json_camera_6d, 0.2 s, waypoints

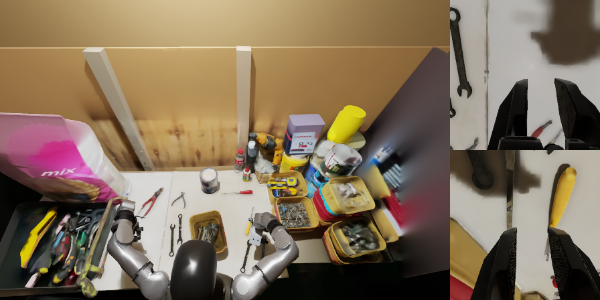R 162 393 951, 4 53 85, -96 -23 19, 24. L -408 397 863, 1 78 62, -99 10 -11, 21. Camera 1051, 2 -66 -75
{"right": {"position": [0.162, 0.393, 0.951], "rotation": [-0.292, 0.818, -0.496, -0.956, -0.229, 0.185], "gripper": 0.024}, "left": {"position": [-0.408, 0.397, 0.863], "rotation": [0.148, 0.617, -0.773, -0.989, 0.102, -0.108], "gripper": 0.021}}

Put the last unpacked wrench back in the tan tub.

{"right": {"position": [0.178, 0.395, 0.958], "rotation": [-0.341, 0.814, -0.470, -0.938, -0.265, 0.223], "gripper": 0.025}, "left": {"position": [-0.408, 0.397, 0.863], "rotation": [0.148, 0.617, -0.773, -0.989, 0.102, -0.108], "gripper": 0.021}}
